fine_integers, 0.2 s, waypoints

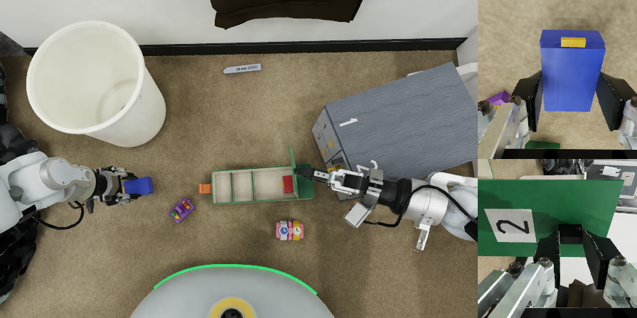R 402 -76 241, 25 96 -14, -1 14 99, 22. L 380 335 48, 6 -24 -97, 97 25 -1, 46. Camera 306 1 860, 19 8 -98, 3 -100 -7
40160,-7581,24056,2333,22160,19231,2178,37963,33521,4794,18004,23249,-2303,4583

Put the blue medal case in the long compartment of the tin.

40118,-7593,23979,2360,22162,19215,852,38602,29030,7832,18036,22972,-2393,3406
